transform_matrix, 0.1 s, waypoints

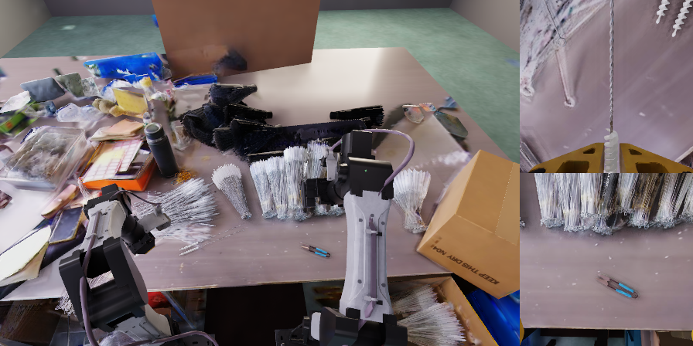R 274 -231 302, 48 2 -88, 0 -100 -2, 94. L 276 293 90, 9 -8 -99, -75 -66 -1, 7. Camera -119 -34 854, 66 -4 -75, -6 -100 0
right matrix: 0.880 -0.003 0.475 0.274 -0.014 -1.000 0.020 -0.231 0.475 -0.024 -0.880 0.302; gripper: 0.094
left matrix: 0.658 -0.748 0.088 0.276 -0.743 -0.664 -0.083 0.293 0.121 -0.011 -0.993 0.090; gripper: 0.007

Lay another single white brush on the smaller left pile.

right matrix: 0.879 -0.003 0.476 0.274 -0.014 -1.000 0.020 -0.231 0.476 -0.024 -0.879 0.302
left matrix: 0.961 -0.224 0.165 0.248 -0.223 -0.974 -0.027 0.445 0.166 -0.010 -0.986 0.091; gripper: 0.000
